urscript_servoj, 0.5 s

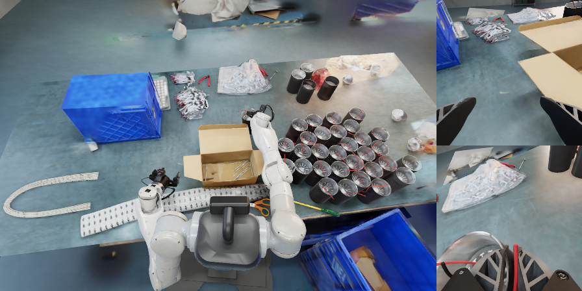R joints -24 -83 52 -29 65 29 -30, 759 -200 161, 77 -8 -64, -27 -94 -21, 9. L joints 116 -80 -123 -135 5 49 -50, 358 296 168, 79 -22 -56, -28 -96 -2, 82. Camera -136 32 1288, 51 1 -86, 1 -100 0
servoj([-0.4171, -1.4406, 0.9111, -0.5041, 1.1376, 0.5077, -0.5167]) # right
rq_move(227) # right
servoj([2.0328, -1.3989, -2.1483, -2.3578, 0.0951, 0.8554, -0.8771]) # left
rq_move(0) # left

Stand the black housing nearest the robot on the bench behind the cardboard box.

servoj([-0.4168, -1.4396, 0.9133, -0.5155, 1.1405, 0.5033, -0.5166]) # right
rq_move(255) # right
